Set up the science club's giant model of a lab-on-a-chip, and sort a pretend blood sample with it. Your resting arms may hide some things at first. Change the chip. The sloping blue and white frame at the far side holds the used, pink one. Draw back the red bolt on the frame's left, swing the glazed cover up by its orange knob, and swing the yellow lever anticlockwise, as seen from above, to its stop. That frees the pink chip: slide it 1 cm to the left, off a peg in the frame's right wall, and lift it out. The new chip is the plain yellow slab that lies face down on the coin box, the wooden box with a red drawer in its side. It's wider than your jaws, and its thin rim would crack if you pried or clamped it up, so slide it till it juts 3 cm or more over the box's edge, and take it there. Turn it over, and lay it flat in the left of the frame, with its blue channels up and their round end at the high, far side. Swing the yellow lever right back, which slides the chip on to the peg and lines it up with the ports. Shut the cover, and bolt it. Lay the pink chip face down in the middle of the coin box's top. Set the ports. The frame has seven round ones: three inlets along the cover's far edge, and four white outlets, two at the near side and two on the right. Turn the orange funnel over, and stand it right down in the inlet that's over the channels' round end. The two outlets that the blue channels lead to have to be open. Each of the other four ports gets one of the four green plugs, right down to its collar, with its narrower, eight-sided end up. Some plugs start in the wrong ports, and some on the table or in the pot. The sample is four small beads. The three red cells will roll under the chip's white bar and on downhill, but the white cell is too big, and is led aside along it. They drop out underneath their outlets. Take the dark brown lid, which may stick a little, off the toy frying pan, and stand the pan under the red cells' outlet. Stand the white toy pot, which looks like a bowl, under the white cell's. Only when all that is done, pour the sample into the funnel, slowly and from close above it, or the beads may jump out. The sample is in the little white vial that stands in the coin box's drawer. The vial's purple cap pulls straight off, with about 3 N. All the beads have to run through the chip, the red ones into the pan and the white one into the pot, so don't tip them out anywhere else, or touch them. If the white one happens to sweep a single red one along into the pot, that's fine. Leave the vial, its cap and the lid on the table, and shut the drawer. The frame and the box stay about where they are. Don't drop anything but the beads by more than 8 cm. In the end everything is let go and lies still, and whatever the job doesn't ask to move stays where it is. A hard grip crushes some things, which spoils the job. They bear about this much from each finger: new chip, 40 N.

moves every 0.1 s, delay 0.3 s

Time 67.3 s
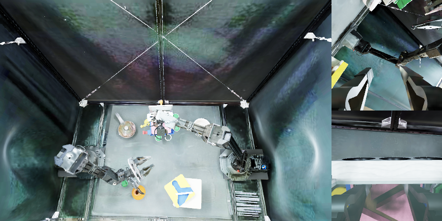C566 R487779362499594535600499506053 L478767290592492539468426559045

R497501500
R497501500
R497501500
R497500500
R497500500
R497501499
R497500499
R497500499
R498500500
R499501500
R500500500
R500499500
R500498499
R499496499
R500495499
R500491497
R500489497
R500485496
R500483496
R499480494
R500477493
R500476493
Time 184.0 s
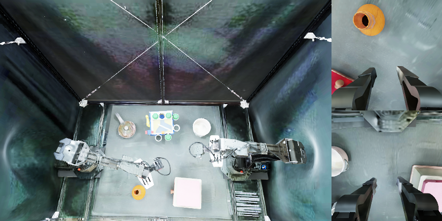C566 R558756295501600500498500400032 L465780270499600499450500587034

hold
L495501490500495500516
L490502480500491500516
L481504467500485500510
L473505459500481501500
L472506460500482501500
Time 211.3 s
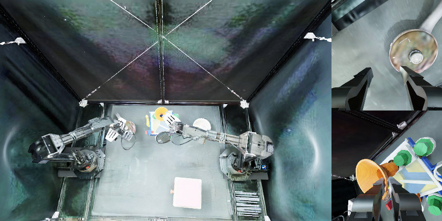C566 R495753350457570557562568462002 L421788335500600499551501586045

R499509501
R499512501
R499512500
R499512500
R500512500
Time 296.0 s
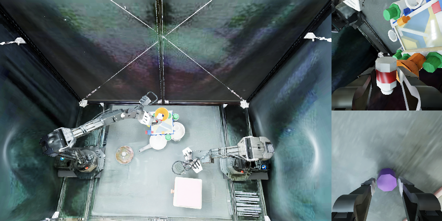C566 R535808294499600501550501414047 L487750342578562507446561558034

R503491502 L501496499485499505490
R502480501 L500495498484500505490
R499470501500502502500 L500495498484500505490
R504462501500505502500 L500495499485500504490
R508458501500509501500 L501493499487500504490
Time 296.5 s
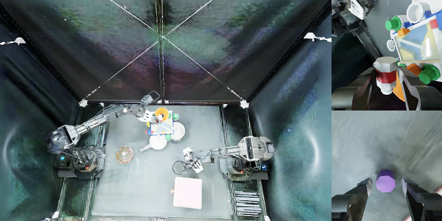C566 R536805294501600501550500414048 L486752341573568493441567544034

R517451502500514501500 L501492500489499503490
R523446502499518501500 L501492499490500502490
R529441503499521500500 L501492500491500502490
R531438503499523500500 L501492501492499502490
R533438503499522500500 L501492500492499502490
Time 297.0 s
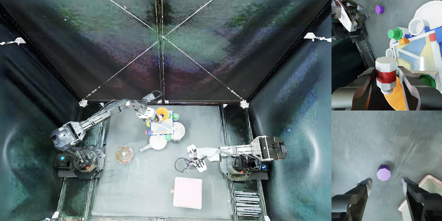C566 R542787294500600501538501407048 L486752340567571480436570531034

R531439503499522500500 L501492501492499501490
R526450502499518500500 L501492501492500501490
R522460502500515500500 L501491501493500501490
R512477501500509500500 L501491500493500502490
R504490501500505500500 L501490500492499502490
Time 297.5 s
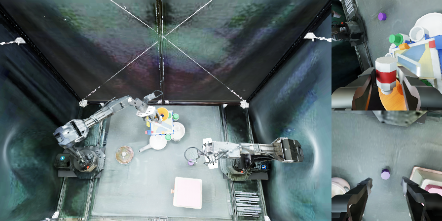C566 R555761295500600500506500400048 L486753340564571471432570522034

R499497502 L501490501492499502490
R498499502 L501491501492500501490
R498499502 L501491501492500501490
R498499502 L501491501492500502490
R498499501 L501490500492500502490
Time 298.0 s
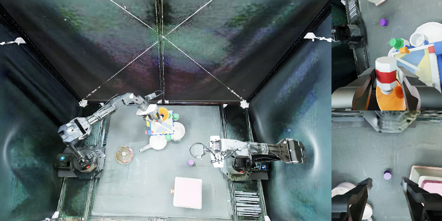C566 R559756294500600500500500400048 L486752340561570463429569514034

R498499501 L500490500492500501490
R498500501 L501490500493499501490
R498499501 L501490502493499502490
R498499501 L501490501493500502490
R497500501 L500490501492500501490
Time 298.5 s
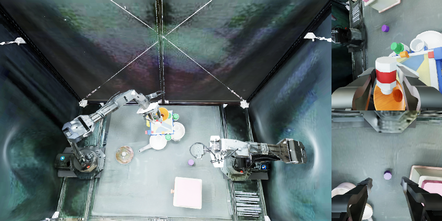C566 R559756294500600500500500400048 L486752340558568455426567506034

R497500501 L500489500492500501490
R498499501 L501490501492500502490
R497500501 L501489501492500502490
R497500501 L500488501493500501490
R497500501 L500489501493500501490
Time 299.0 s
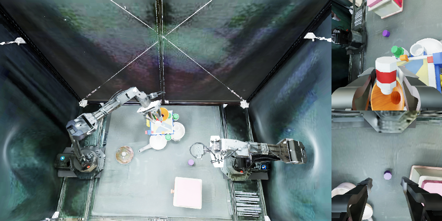C566 R559756294500600500500500400048 L486751341555565448423564499034

R497500501 L500489501492500501490
R498499501 L500489502492499502490
R498499501 L500488501493500502490
R497500501 L500488500494500501490
R497500501 L500490499495500500490
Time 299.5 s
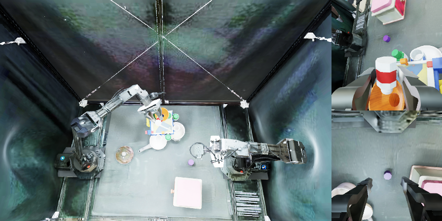C566 R559756294500600500500500400048 L487750341553561441420560491034

R497500501 L500490499
R497500501 L500491500
R498499501 L500491500
R498499501 L499491500
R498500501 L499490500
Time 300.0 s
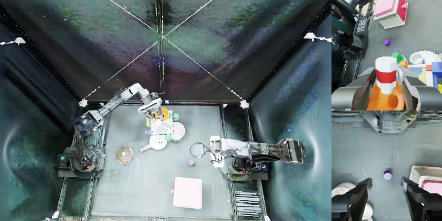C566 R559756294500600500499500400048 L487750341551558437419558488034

R498500501 L499490500
R498500501 L499490499
R498500501 L500491499
R498500501 L500491499
R498500501 L500491499
L500491499
L500491499
L499492499
L499494500
L499495499
L499496500
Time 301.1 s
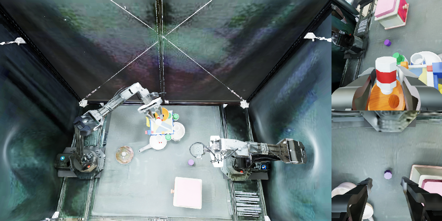C566 R558756295500600500499500400048 L487748341552558437420558487034

L500496499
L499496499
L499496500
L500496499
L499496500
L500496499
L500496499
L500496499
L499497500
L500491499
L500488500
L499481499
L497478499502501500490
L490480498504501501490
L482485498506502503490
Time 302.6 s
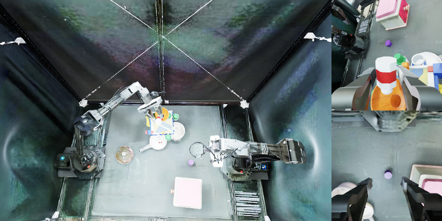C566 R558756295500600500498500400048 L487745342552558437420558487034

L468496497511503505490
L456507497515504508490
L446523497518504511490
L441533497520505513490
L442544500521506514490
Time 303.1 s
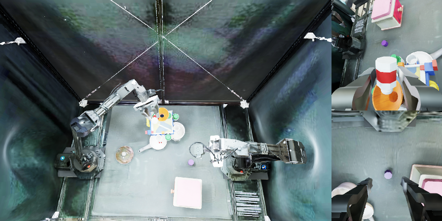C566 R558756295500600500498500400048 L478742341546567442416554496034

L444552504522506515490
L452562508521505516490
L458566510521506515490
L467571513520507515490
L473572514519507514490
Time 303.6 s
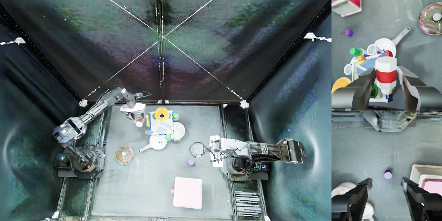C566 R558756295500600500498500400048 L454759342527589464408535516034

L478572515518507514490
L481572516517507513490
L485566512513506511490
L488557508509505509490
L491543503505504507490
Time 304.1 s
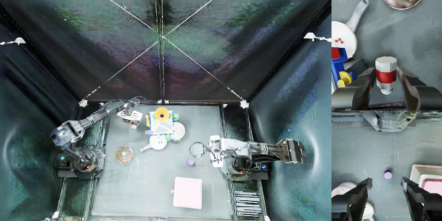C566 R558756295500600500498500400048 L444787350508599490405511530034

L493534500503503505490
L494527497501502504490
L494524497500502503490
L495520496499502503490
L495517496499502503490
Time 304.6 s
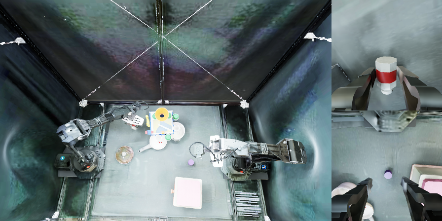C566 R558756295500600500498500400048 L442802353503600499406503534034

L495514496499501503490
L494512495499501503490
L494510496499501503490
L494509496500501503490
L494509495499502503490
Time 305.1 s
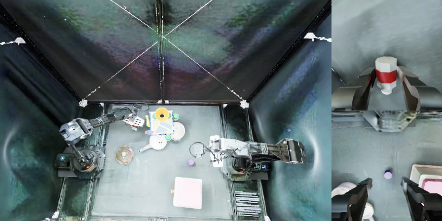C566 R558756295500600500498500400048 L442806353503600499406503534034

L494508495499502503490
L494508495499502503490
L494508496499502503490
L495508495499502503490
L494508495499502503490
L495508495499502503490
L494509495499502503490
L494508495499502503490
L494508496499502503490
L495508495499502503490
L495508495499502503490
L494509495499502503490
L495508495499502503490
L495508495499502503490
L495508495499502503490
L494508495499502503490
L494509495499502503490
L495507496500502503490
L496506497
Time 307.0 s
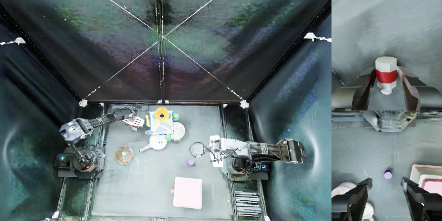C566 R558756295500600500498500400048 L442806353502600499406502533034

L496506497
L497506497
L497505497
L497505497
L497505497
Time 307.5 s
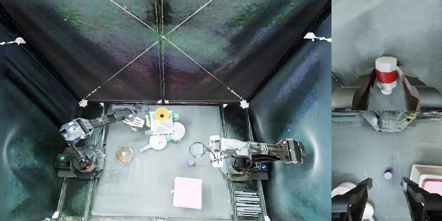C566 R558756295500600500498500400048 L442807353501600499406501535034

L497505497499500501517
L496505497499500501517
L497505498500501502513
L496505498
L496505498
L496505498
L497505498
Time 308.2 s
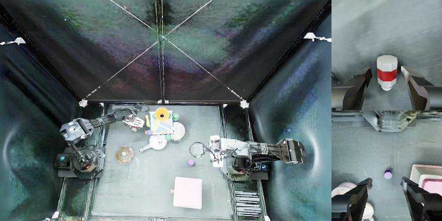C566 R558756295500600500498500400048 L442807352501600499406501534049

L497498498
L497493498499500501500
L498481498
L501470500501501499500
L499464494502506499500
L497463488501510499500
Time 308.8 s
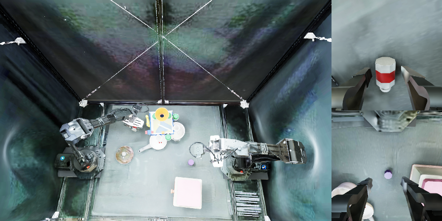C566 R558756295500600500498500400048 L441805351500600497406501534049

L492463474501519499500
L488463464501525499500
L481463452501530500500
L477463447500533501500
L474463444500535501500
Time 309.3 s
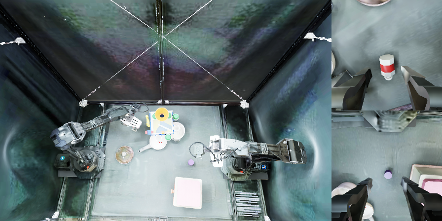C566 R558756295500600500498500400048 L439789344501600498414502551049

L474463443500536501500
L473463443500536501500
L473464443500536502500
L473466446500535502500
L474468449500534502500
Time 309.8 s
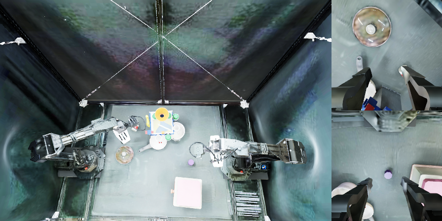C566 R558756295500600500498500400048 L430771320501600498452502587049

L479473459500528502500
L484477468501523501500
L492487483501513501500
L498495493501506501500
hold
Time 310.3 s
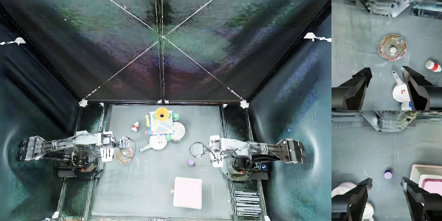C566 R558756295500600500498500400048 L419757299499600498496502600049

L503500502
L502501502
L503501502
L502501502
L503501502
L503501502
L502501502
L503501502
L502501502
L503501502
L503501502
L503501502
L503501502
L503501502
L502502502
L503501502
L503501501
L502502501
L502502501
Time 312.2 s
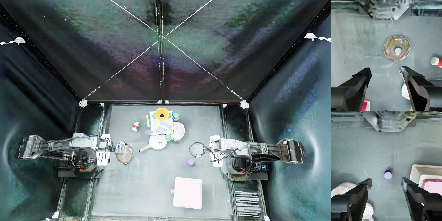C566 R558756295500600500498500400048 L418755297499600498501502600049

L502502501
L502502501
L502502501
L502502501
L502502501
